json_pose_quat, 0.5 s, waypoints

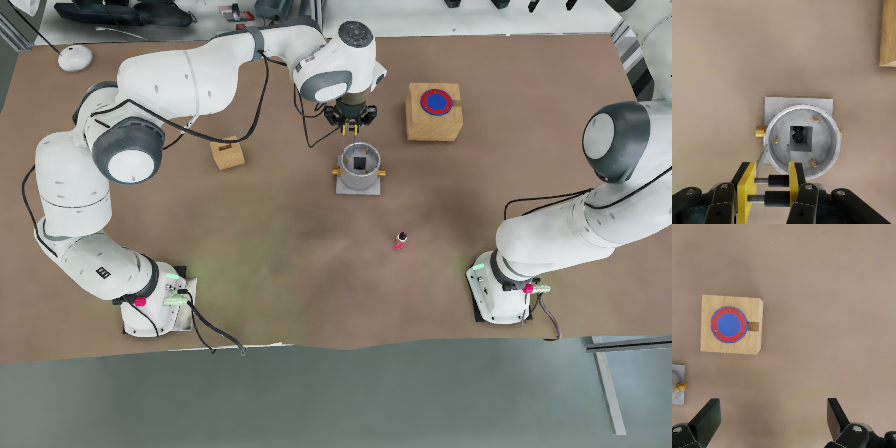R 529 -558 509, 5 -1 -100, 3 -100 2, 87. L 376 -81 266, 8 -2 -100, -4 -100 2, 40. Camera -260 -12 1160, 36 -2 -93, -4 -100 1
{"right": {"position": [0.529, -0.558, 0.509], "rotation": [0.008, 1.000, 0.014, 0.024], "gripper": 0.087}, "left": {"position": [0.376, -0.081, 0.266], "rotation": [0.009, 0.999, -0.017, 0.043], "gripper": 0.040}}

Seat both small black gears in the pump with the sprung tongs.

{"left": {"position": [0.379, -0.001, 0.273], "rotation": [0.009, 0.999, 0.013, 0.038]}}
